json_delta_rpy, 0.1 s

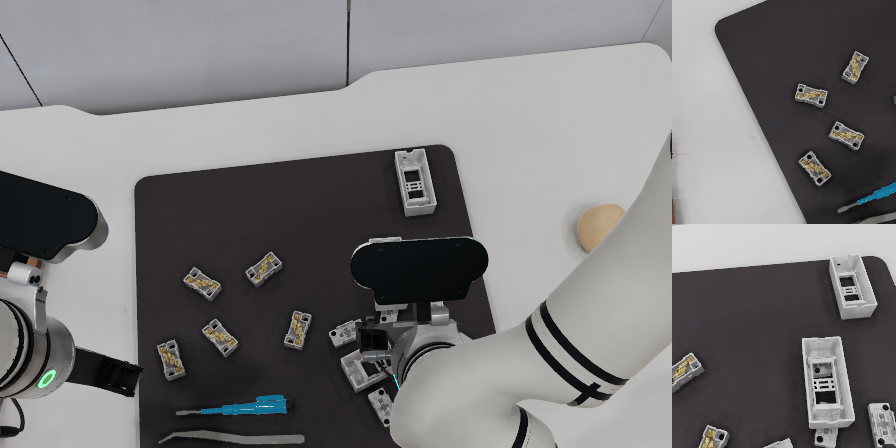R 333 -62 76, 51 -2 -86, -5 -100 0, 52. L 294 201 167, 19 -9 -98, -42 -91 0, 21. Camera 92 34 789, 45 -6 -89, -13 -99 0

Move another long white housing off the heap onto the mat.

{"right": {"position": {"x": 7.0, "y": -0.6, "z": -1.4}, "rotation": {"roll": -0.3, "pitch": -0.7, "yaw": -0.1}, "grip": 0.85}, "left": {"grip": 0.35}}
